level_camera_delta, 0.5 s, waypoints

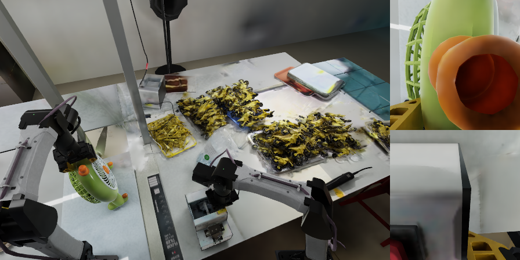R 121 734 260, 9 100 -2, 94 -8 32, 7. L -397 617 359, -4 100 3, 85 2 53, 58. Camera 852, 2 76 65, 100 -3 0

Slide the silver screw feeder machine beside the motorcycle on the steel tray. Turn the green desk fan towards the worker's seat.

R577492540507503495493 L505499511503558497456
